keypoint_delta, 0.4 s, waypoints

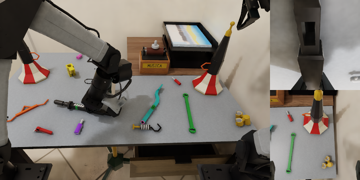R 336 147 441, 0 87 49, 100 -2 2, 98. L -153 458 410, -38 92 7, -21 -1 -98, 16. Camera 465, 2 66 75, 100 -3 0

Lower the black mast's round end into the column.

L498439512538512509528510479
